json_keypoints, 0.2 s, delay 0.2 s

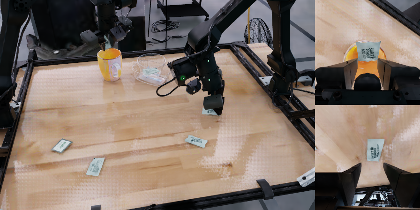R -63 -212 31, -11 -32 -94, 94 -34 0, 51. L 227 118 131, 26 5 -96, 52 -85 10, 31. Camera -758 120 616, 78 -15 -61, -18 -98 0
{"right": {"points": [-49.5, -173.7, 143.7, -96.7, -200.0, 30.8, -29.5, -224.1, 30.9]}, "left": {"points": [195.2, 112.0, 246.4, 240.0, 96.2, 133.3, 213.3, 139.5, 128.2]}}

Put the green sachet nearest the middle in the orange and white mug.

{"right": {"points": [-50.3, -173.9, 134.6, -98.2, -200.6, 21.8, -30.0, -225.3, 22.0]}, "left": {"points": [195.4, 112.0, 229.4, 237.0, 101.6, 115.7, 217.2, 134.0, 111.9]}}
